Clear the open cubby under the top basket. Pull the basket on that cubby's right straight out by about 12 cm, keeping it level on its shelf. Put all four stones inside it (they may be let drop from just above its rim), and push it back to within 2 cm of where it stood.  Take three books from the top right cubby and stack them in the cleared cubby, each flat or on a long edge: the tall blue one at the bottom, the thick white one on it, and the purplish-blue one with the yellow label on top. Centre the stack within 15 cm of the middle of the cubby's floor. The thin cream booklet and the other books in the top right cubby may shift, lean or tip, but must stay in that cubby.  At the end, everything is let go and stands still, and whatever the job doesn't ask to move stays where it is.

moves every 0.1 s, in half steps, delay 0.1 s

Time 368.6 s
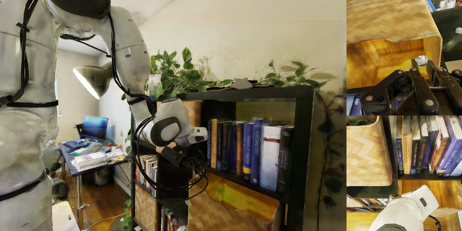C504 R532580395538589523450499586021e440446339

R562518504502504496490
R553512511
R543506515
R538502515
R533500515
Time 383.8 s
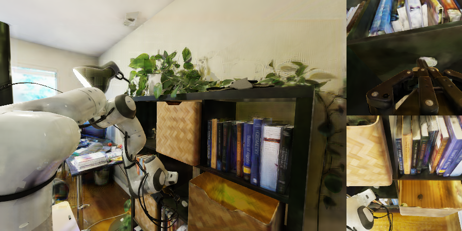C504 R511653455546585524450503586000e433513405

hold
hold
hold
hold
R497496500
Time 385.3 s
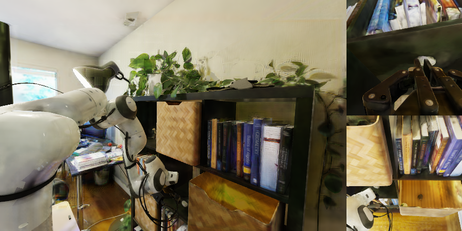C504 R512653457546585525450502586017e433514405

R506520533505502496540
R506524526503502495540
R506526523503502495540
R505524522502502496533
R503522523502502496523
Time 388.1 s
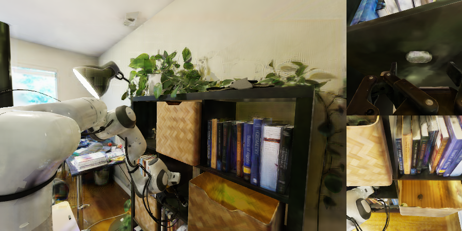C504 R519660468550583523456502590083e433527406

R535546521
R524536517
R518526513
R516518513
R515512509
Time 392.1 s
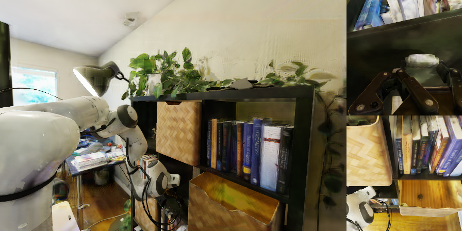C504 R515658462547584526450501586055e435521405

R410374375486470524490
R419360380488474523490
R438338391491480520490
R454322398493484516490
R474310410496490514490
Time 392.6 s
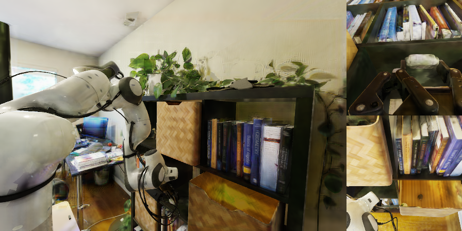C504 R504640442534590525437502578055e442492396

R489306416496494511490
R501304422495498509490
R508304427496500508490
R512306429497502505490
R515306429
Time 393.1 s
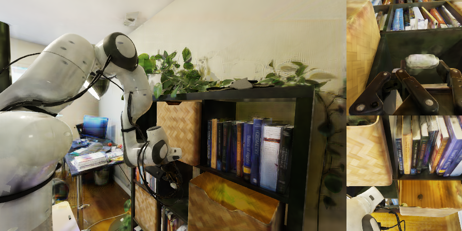C504 R506609430530592524437501577055e443463373

R527318422500504503490
R539326415500506503490
R570370395502510499490
R591412383503514495490
R599466384504516492490
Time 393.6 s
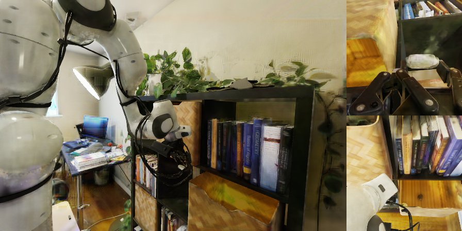C504 R517580417532592524441500581055e437447347

R601506390504518492490
R597520409504516492490
R592526426505512491490
R577524449504510492490
R568518463504508492490
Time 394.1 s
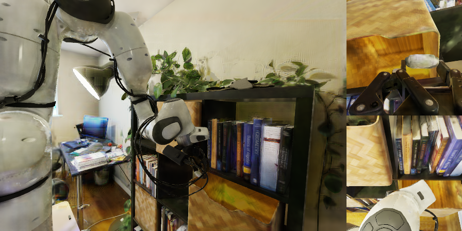C504 R533581397537590522450500587055e441447343

R555508479502504493490
R544502490503502495490
R532496498
R527494501
R522492502
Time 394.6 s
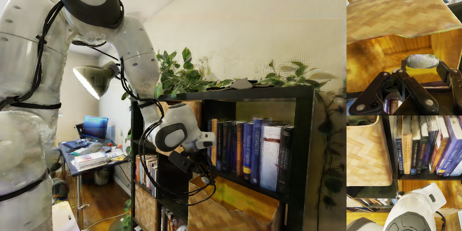C504 R539584393540589522453500588055e446449343

R520492502
R520492502
R520492502
R517494502
R511496501
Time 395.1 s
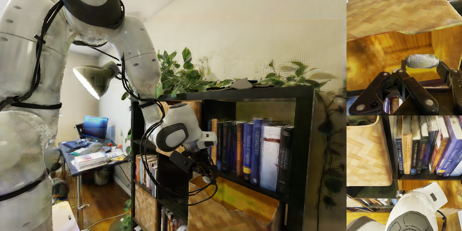C504 R540583393540589522453500588055e447449343

R506498501
hold
hold
hold
R497498500500500500525
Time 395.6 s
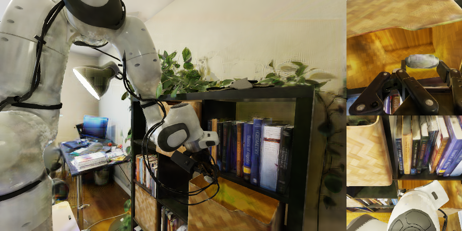C504 R542583393541588522453500588055e447450343

R497498500500500500525
R493496488501510504520
R490496478502520509514
R483494460504534515500
R471490449506546521500
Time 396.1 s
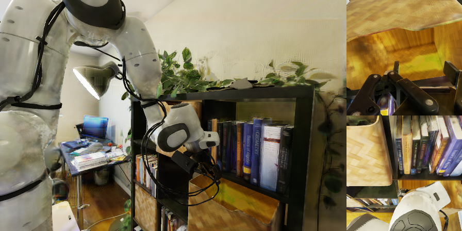C504 R542583391541589521457499590075e447449343

R463484438509556527500
R455480431509560531500
R451482429512562531500
R448484426514564533500
R449494431518564532500
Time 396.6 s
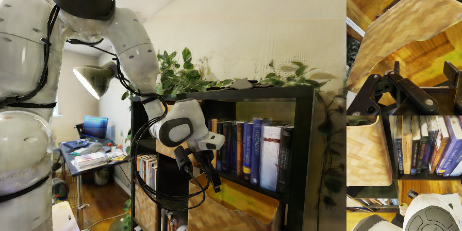C504 R540582380534593513491490599075e442447341

R450502435522562534500
R453514445529560533469
R460524450534556532469
R466538458541550529472
R474548464545546528482
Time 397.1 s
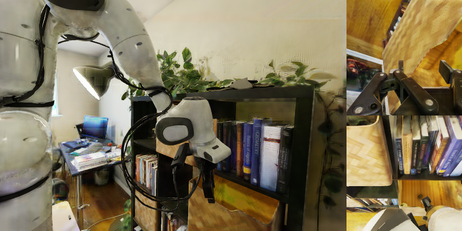C504 R535585369522596518532476592057e441446338

R484562477550542524493
R497572487555538520500
R509578495556534519500
R516582497557532516500
R522584498558532515500
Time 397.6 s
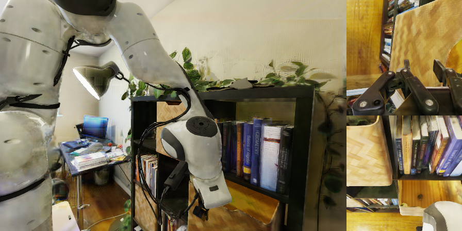C504 R531596364517588544559455567045e449450339

R522584498558534515500
R528578506553530511500
R534570514547528511500
R543548527532518508500
R546530538518510506500
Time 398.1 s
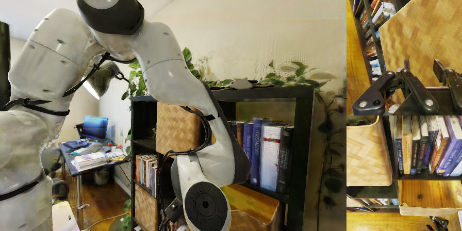C504 R534610363523571567573442536045e465460339

R552512548509504505500
R554500554507502505500
R558496559505502506500
R565496565504502505500
R571498572502502506500
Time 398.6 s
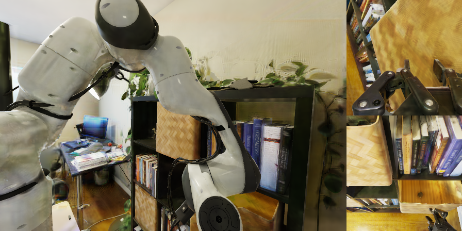C504 R543612370525567570574440531045e472466341

R573500575501502507500
R569504573499502506500
R566506570499502506500
R559508560499502506500
R553506553499504506500
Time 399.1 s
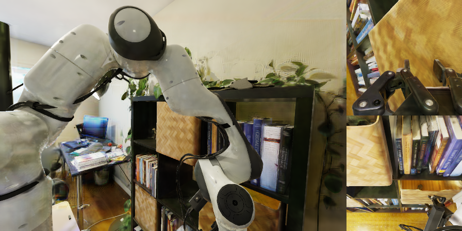C504 R554611381525566571573439531045e474470345

R544506542498504507500
R536506535498504507500
R527504527498502507500
R520504522498502507500
R513504516498502507500
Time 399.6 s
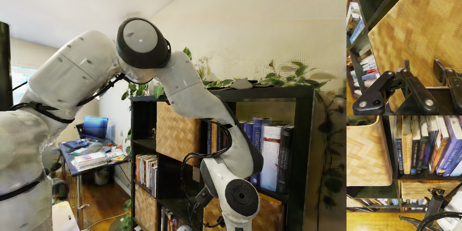C504 R560612387525566571573439530045e476474348

R508502514498502507500
R504502512498502507500
R504502512498502507500
R504502512498502507500
R503502510499500506500
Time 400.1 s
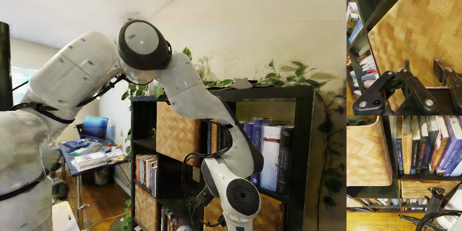C504 R561612388525566571574440530045e477474348

R501502507
hold
hold
R499500496
R499500496
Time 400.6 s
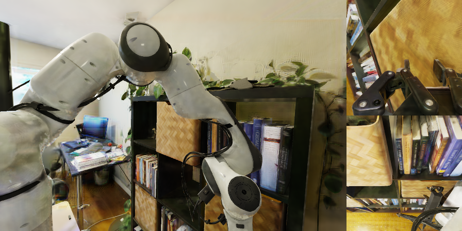C504 R562612389524567571575442530045e477475349

R499498496
R498478481507506505505
R495456468513512513505
R491418448525518521500
R486384432534524526500
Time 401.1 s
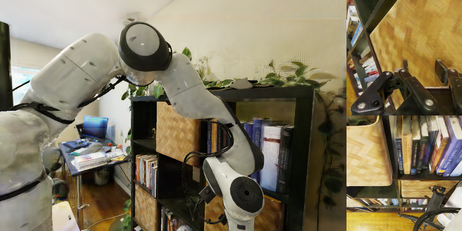C504 R563611388523566571579444526050e476474348

R478354415541530531500
R469336404546534535500
R464324408547538536500
R462318418546542538500
R466310442536546535500
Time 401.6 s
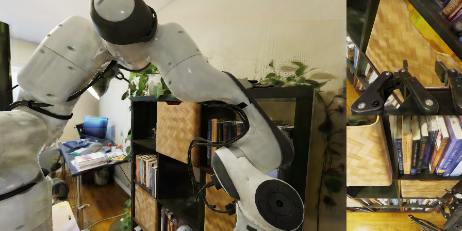C504 R565589372527554580591459497050e470464338

R470306465526546536500
R475302494515548534500
R479304506505550532500
R483308517498552530500
R481314521495552529500
